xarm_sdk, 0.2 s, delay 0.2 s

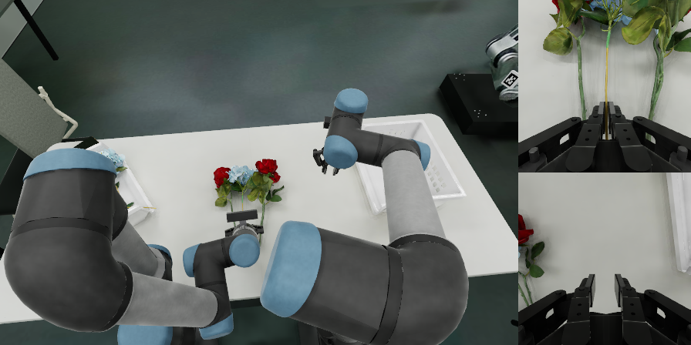R 418 -282 206, 0 0 -100, -25 -97 0, 24. L 315 14 48, 59 2 -81, 4 -100 0, 4. Camera -99 -19 976, 57 -4 -82, -9 -100 -2
right.set_servo_cartesian([418.4, -281.9, 206.0, 179.9, 0.1, -14.2])
right.set_gripper_position(236)
left.set_servo_cartesian([314.8, 13.6, 48.2, -179.7, -35.9, 1.8])
left.set_gripper_position(39)

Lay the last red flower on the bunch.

right.set_servo_cartesian([418.4, -281.9, 205.7, 179.9, 0.0, -14.2])
right.set_gripper_position(237)
left.set_gripper_position(257)
